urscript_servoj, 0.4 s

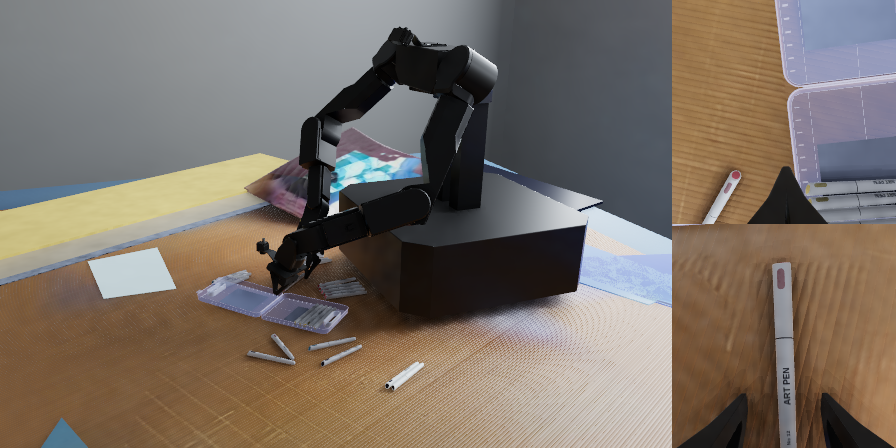R joints -39 27 109 -65 -70 -15 5, 361 -137 20, 38 35 -86, 66 -75 -1, 46. L joints 31 -11 -26 48 6 -38 -43, 507 127 105, 28 -29 -91, -79 -61 -5, 0. Camera 908 1682 881, -32 -88 -34, -94 35 0
servoj([-0.6864, 0.4758, 1.9015, -1.1412, -1.2277, -0.2558, 0.0878]) # right
rq_move(139) # right
servoj([0.5324, -0.1940, -0.4485, 0.8368, 0.1039, -0.6562, -0.7515]) # left
rq_move(255) # left

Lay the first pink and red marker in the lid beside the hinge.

servoj([-0.6834, 0.4760, 1.9099, -1.1439, -1.2284, -0.2627, 0.1217]) # right
rq_move(255) # right
